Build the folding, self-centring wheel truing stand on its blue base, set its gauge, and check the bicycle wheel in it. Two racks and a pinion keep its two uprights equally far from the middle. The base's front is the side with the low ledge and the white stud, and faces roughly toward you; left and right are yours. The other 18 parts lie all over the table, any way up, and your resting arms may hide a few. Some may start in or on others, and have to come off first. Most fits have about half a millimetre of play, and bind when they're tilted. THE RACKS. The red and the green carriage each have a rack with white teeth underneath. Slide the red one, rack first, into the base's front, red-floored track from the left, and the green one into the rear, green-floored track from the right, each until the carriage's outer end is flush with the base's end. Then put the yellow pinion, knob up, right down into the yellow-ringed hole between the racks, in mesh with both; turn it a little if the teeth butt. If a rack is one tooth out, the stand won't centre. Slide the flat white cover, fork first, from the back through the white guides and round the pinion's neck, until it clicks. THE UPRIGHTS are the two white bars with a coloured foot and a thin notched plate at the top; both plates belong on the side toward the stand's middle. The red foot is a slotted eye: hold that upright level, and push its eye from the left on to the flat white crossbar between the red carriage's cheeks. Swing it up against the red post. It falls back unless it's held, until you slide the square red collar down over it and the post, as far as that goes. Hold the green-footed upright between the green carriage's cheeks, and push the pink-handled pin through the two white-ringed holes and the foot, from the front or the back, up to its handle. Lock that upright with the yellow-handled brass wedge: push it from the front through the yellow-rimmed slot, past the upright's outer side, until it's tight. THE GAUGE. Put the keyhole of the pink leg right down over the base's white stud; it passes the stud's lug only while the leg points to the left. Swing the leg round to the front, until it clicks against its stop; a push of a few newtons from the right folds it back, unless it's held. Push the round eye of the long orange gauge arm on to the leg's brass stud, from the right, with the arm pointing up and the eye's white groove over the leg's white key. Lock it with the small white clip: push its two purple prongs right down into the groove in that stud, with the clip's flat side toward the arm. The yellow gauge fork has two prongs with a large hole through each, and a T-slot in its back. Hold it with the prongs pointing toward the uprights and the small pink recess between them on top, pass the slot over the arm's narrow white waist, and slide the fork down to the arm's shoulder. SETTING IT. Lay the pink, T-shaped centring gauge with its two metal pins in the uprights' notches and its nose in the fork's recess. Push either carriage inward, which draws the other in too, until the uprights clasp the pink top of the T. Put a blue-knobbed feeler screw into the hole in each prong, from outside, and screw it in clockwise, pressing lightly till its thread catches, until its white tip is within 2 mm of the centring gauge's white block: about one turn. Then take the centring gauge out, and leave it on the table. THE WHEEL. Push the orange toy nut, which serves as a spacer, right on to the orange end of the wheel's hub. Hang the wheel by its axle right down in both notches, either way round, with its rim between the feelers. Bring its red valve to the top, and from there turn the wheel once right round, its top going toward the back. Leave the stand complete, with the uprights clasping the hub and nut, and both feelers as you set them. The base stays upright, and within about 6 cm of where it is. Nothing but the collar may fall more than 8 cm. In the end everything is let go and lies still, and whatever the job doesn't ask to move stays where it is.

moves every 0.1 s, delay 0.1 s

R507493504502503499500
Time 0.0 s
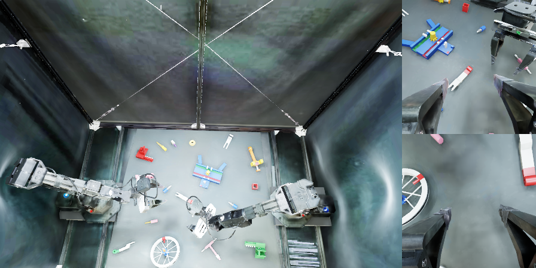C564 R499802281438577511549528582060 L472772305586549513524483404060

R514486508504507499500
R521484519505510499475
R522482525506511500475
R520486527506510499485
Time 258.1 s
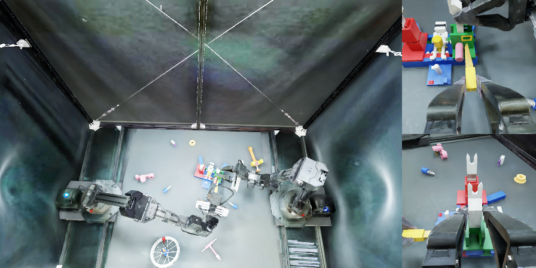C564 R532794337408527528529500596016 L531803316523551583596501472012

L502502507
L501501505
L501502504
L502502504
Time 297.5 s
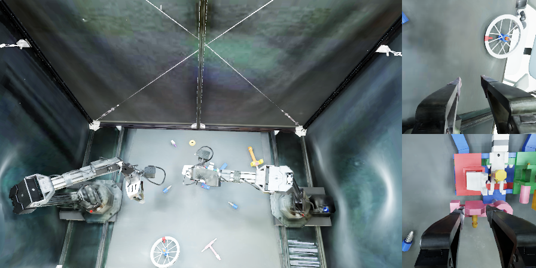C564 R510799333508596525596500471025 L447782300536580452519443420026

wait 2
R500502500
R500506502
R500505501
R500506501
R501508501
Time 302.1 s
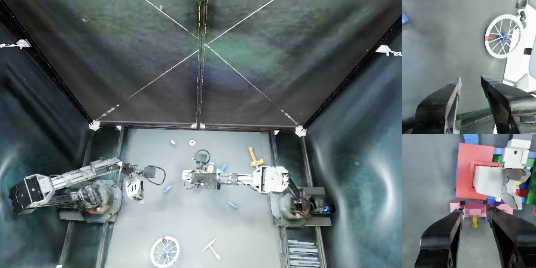C564 R508809332503596527599500489025 L447782300536580452519443420026

R498500492500479500490
R499500491500479500490
R499499490500478501490
R500499490500478500490
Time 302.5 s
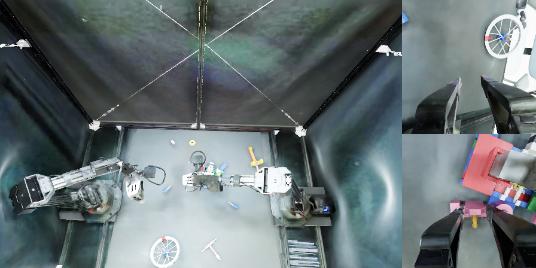C564 R508809329496596527599500514025 L447782300536580452519443420026

R501500491500479500490
R501499490499479500490
R501499490499478500490
R502499490500479500490
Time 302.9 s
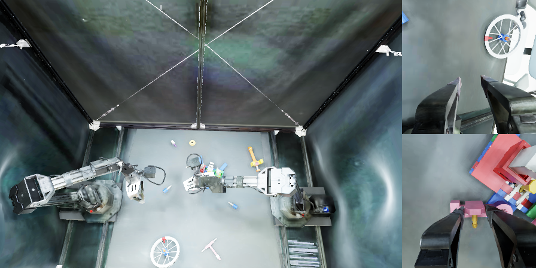C564 R507809327490596525592500539025 L447782300536580452519443420026

R502499489500479501490
R504499490500479500490
R504499489499478500490
R505499491499479500490
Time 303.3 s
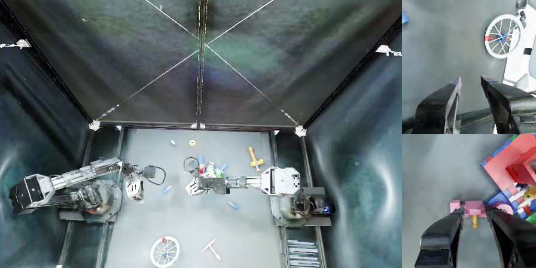C564 R508809324484596522579500561025 L447782300536580452519443420026

R505499490499479500490
R505499490499479500490
R506499491499480500490
R507500491499480500490
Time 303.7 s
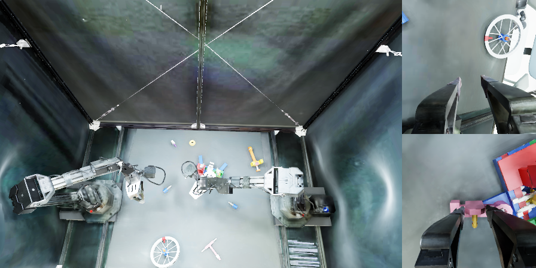C564 R509809322479596517562500579025 L447782300536580452519443420026

R507500491499480500490
R507499491500479500490
R507498492500479501490
R508499492499479500490
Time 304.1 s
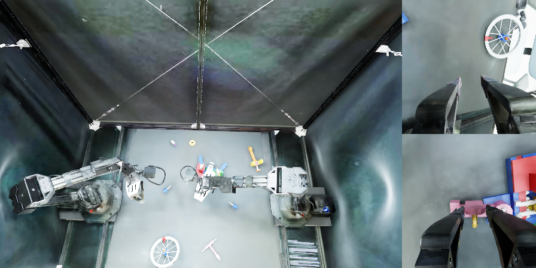C564 R511809320475596512540499592025 L447782300536580452519443420026

R509499493499480500490
R506499494499488500490
R504500495499494500490
R503500496500497500490
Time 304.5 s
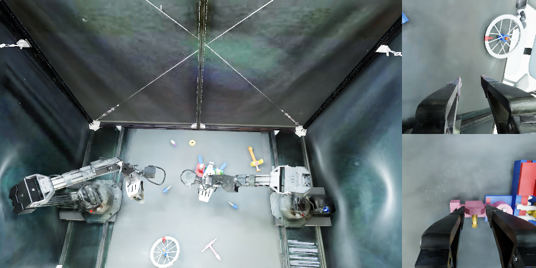C564 R513809319474596507526500597025 L447782300536580452519443420026

R502499496
R502499495
R503500496
R502499496
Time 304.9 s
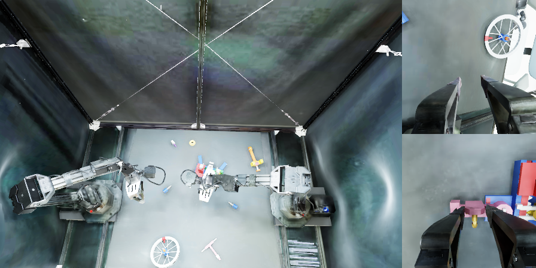C564 R513809319473596507525500597025 L447782300536580452519443420026

R501499497
R501499497
R500499497
R500499498
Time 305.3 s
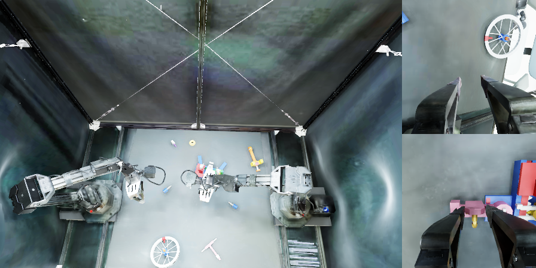C564 R513809319473596507524500597025 L447782300536580452519443420026

R501500498
R500499497
R500499498
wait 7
R499499500499500500522
R499499499499500500522
R500500499500500500518
R499500506
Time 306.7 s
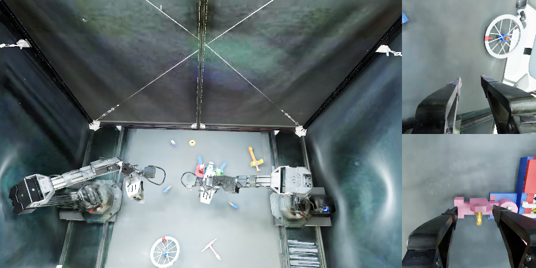C564 R514809316475597505522500598045 L447782300536580452519443420026

R498499508
R499500507
R499500506
R500494504
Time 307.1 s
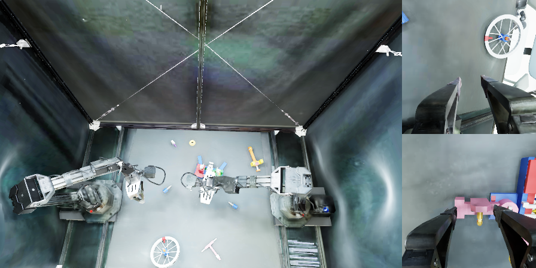C564 R514809317474596506522500598045 L447782300536580452519443420026

R502488500
R505475498
R508466497
R509462499500498500500
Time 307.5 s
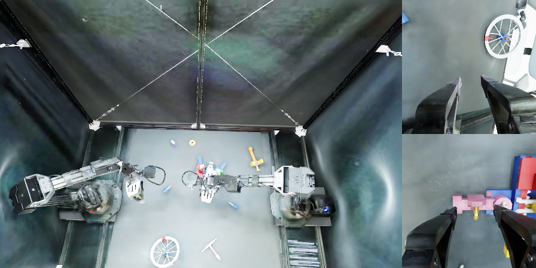C564 R516803317475596506522499597045 L447782300536580452519443420026

R511465500500497498500
R517459506500495497500
R523451511500494497500
R529448516500493498500
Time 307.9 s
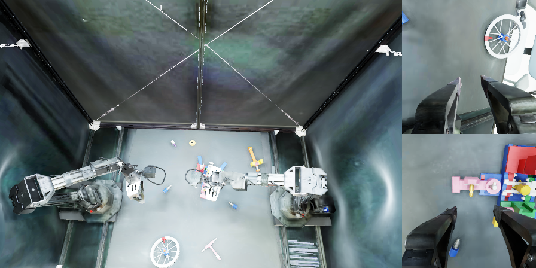C564 R523790318479598505517498599045 L447782300536580452519443420026

R532450519500493498500
R536456522501493498500
R540461522500494497500
R538471520500494497500
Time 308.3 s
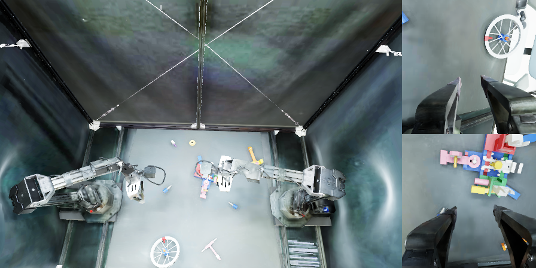C564 R536774326481598505508497600045 L447782300536580452519443420026

R538481519500495496500
R534487517500495497500
R535492516499495496500
R535496517499495496500
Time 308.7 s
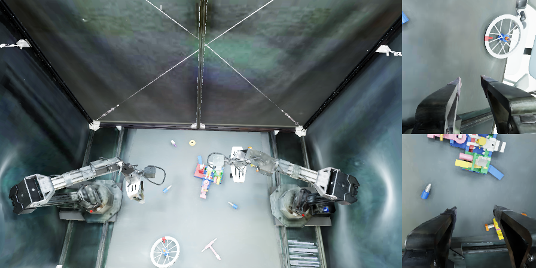C564 R549768333484599505501495600045 L447782300536580452519443420026

R535498516499496496500
R535503517499496496500
R536508517499495496500
R535510517499495496500
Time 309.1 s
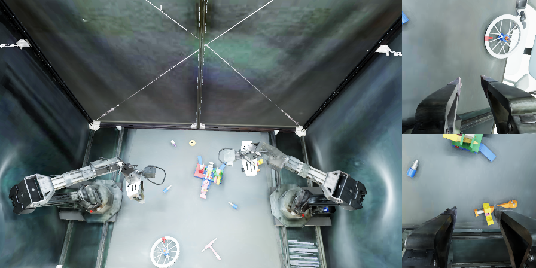C564 R561767339487599505494494600045 L447782300536580452519443420026

R534514516499495496500
R533518516499495496500
R531519515499495497500
R530523515499496497500
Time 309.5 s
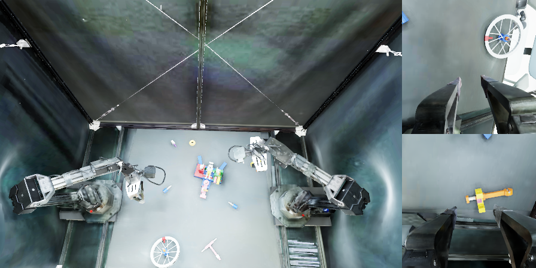C564 R572771345490599505488494599045 L447782300536580452519443420026

R530527515499496496500
R528528513499496496500
R526531513499496496500
R524534511498495496500
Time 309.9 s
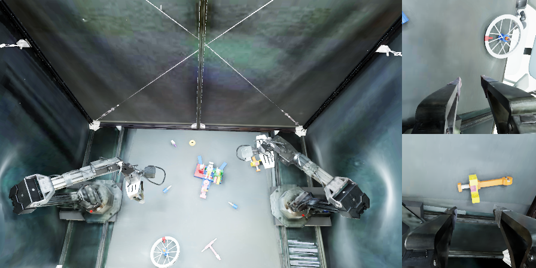C564 R583779351494600506482493598045 L447782300536580452519443420026

R521534509498496496500
R514525506498498497500
R510524503498498497500
R508524501498497497500
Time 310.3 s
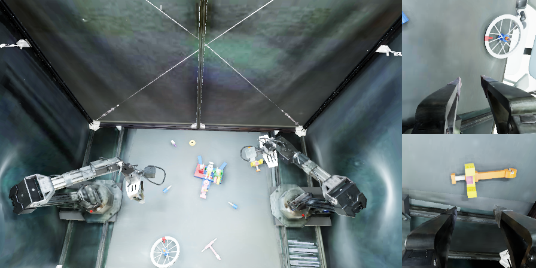C564 R589787354496600506478493597045 L447782300536580452519443420026

R508523501498497498500
R506520501497497498500
R506517500497498498500
R505516499497499498500
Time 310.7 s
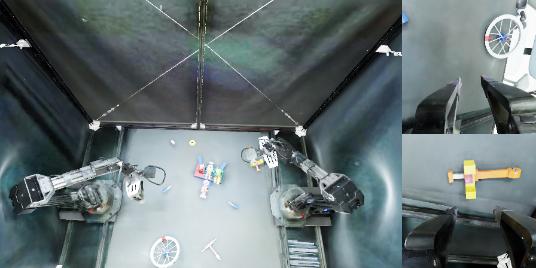C564 R591793355497600506475493597045 L447782300536580452519443420026

R504514499498499498500
R504514498498498498500
R504514498497498498500
R503513498497499498500
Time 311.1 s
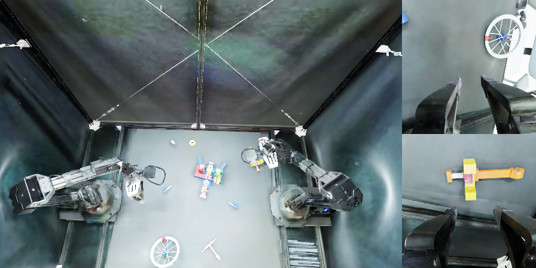C564 R591795356498600507473493596045 L447782300536580452519443420026

R503511497497500498500
R502508497497500498500
R502506498
R502506497
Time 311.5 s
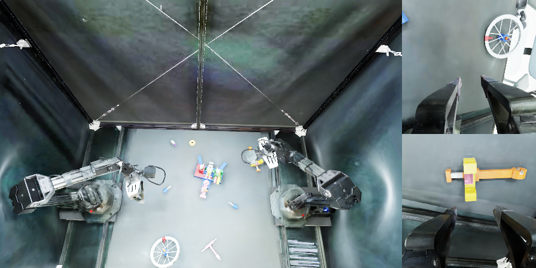C564 R592797356498600506473493596045 L447782300536580452519443420026

R502506497
R501505497
R501504498
R501502499
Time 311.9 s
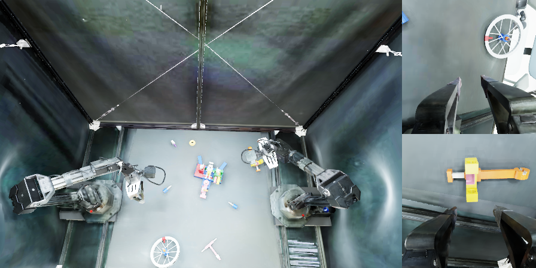C564 R592798356499600505473495596045 L447782300536580452519443420026

hold
hold
hold
R500510500
R501518500
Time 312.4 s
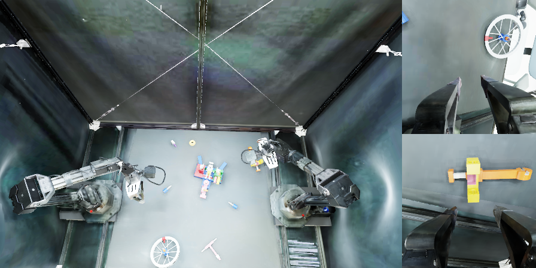C564 R592799355500600504473496596045 L447782300536580452519443420026

R501521500
R502519500
R502511500
R501509500
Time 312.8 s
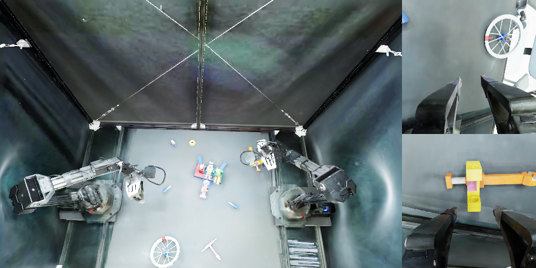C564 R593805356500600504473496596045 L447782300536580452519443420026

R501509500
R501510499
R501510499
R501507499
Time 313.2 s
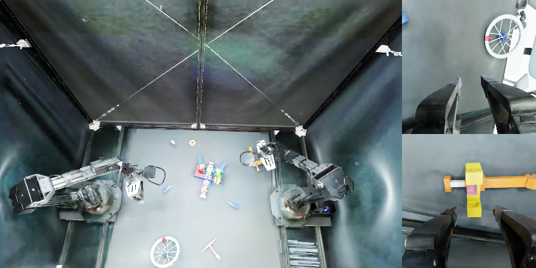C564 R592808356499600504473496596045 L447782300536580452519443420026

R501507499
R501508499
R501506499
R501503498
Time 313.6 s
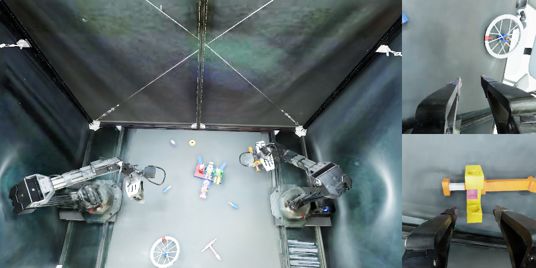C564 R592810356499600504473496596045 L447782300536580452519443420026

R501501499
R502501498
R502501498
hold
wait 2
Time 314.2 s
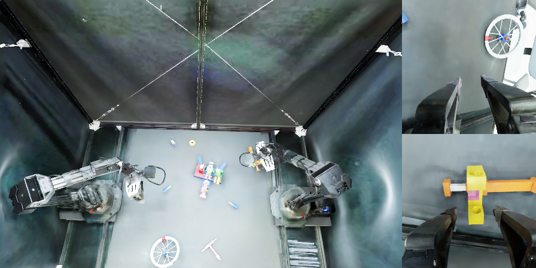C564 R593811356500600504473496596045 L447782300536580452519443420026

hold
hold
R500500500501500500460
R500499501501500500460
R499499501501500501468
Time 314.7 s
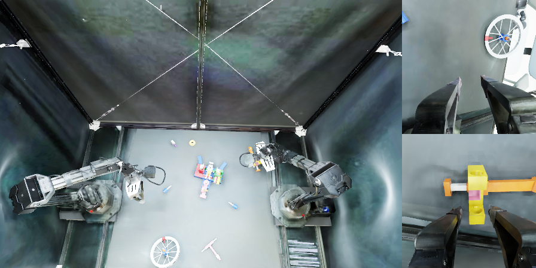C564 R593811356500600504473496596018 L447782300536580452519443420026

R499499500500500500483
R500499500500500500483
R499499500500500500483
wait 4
R499495501 L500498501503500497500
R499491501 L500495503507500493500
R499482501 L500494504511502489500
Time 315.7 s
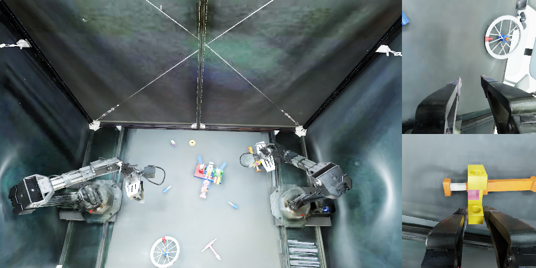C564 R593810355500600504473496596018 L447782300538580453518444419026

R498474503 L501493504514504488500
R493469499501500503490 L503492503516505487500
R489469494500500505490 L504492501516507487500
R481473484499500506490 L505494500515507489500
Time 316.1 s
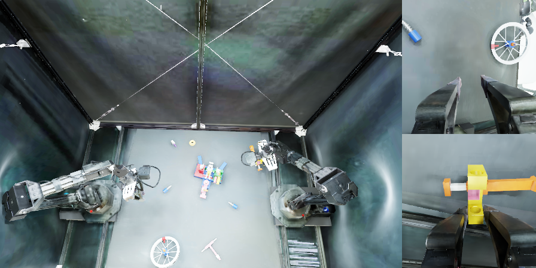C564 R593801354498600504474496597018 L448778302550580467506458409026

R475477477499499506490 L505496500513507491500
R472480473499499506490 L506496500511507492500
R471484471499500506490 L507496500511507493500
R472488469498500505490 L508497500511507493500
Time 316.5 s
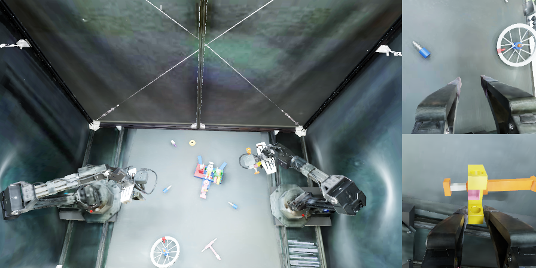C564 R584793345491600503475495597018 L450776303557578474496471404026

R472491468498499505490 L509497499511507493500
R473493466498499504490 L510497499511508493500
R472495466498500504490 L511497499511508494500
R473497466498499504490 L512497499511508494500
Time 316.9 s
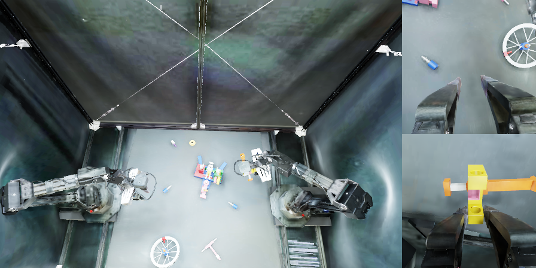C564 R574790335485599502476494597018 L454775303561576479486485402026

R473498466498499504490 L513498499511508494500
R473499465498500504490 L515498499511509494500
R473500466499499504490 L516498498511509494500
R472501466499499504490 L518498498511508494500
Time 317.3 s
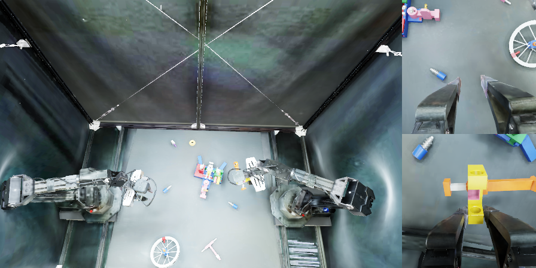C564 R565789323480598500476495597018 L458775303565574483476498403026

R471501467499499504490 L519497498512508494500
R471502468499499504490 L520497498512509494500
R470503469499499505490 L521496498512509493500
R468503468500499505490 L523496498512509493500
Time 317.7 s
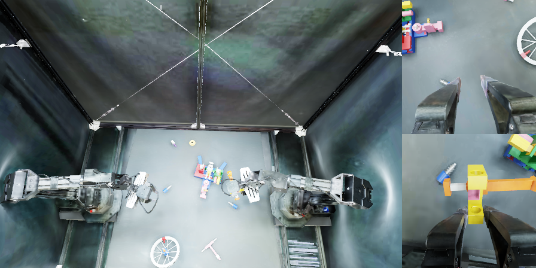C564 R557790311476597498477496597018 L463775302567573486467513406026

R468503469500499505490 L523497497511508494500
R468505468499499506490 L523498496512508494500
R468508468499499506490 L523499496512508494500
R468509468499500506490 L524498496512509493500
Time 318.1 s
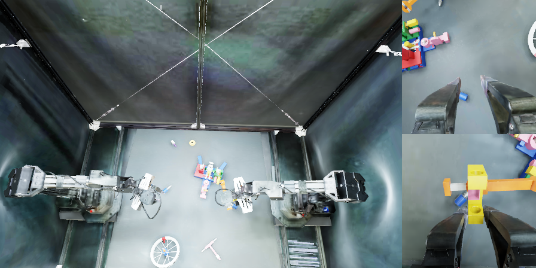C564 R549792302472596498477496597018 L469776302570571490461526412026

R470515470499500507490 L525500496512509494500
R472522473499499508490 L527500496512509494500
R475524477499499508490 L526500495511508494500
R485516485500499505490 L529503495513509493500
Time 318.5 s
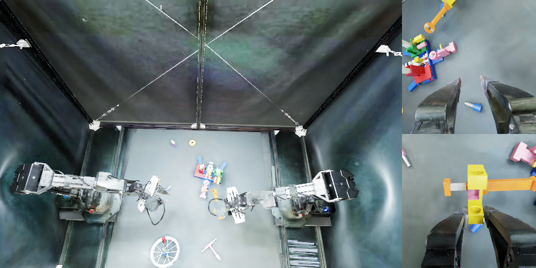C564 R538798291463593496479495598018 L477778301573568492454541422026

R495510493 L533503494516511492500
R499505498 L536507493517511491500
R500503499 L537508491517512491500
R500503499 L538509491516516491500
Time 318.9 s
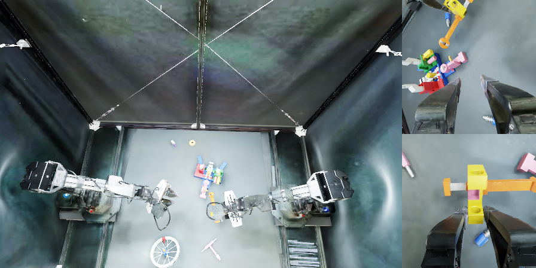C564 R536800290461592496478495597018 L488782300577563496449558437026

R500503499 L527504493510511493500
R500502498 L515499495505504494500
L507495497503498497500
L516500495507500495500
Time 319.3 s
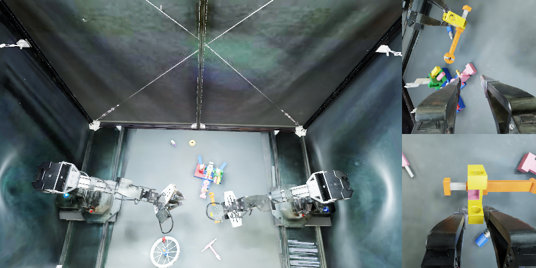C564 R536800289461592496478495597018 L493785299580560494445567450026

L527508493511503493500
L537513491514506491500
L539516492514508490500
L537515494514509489500
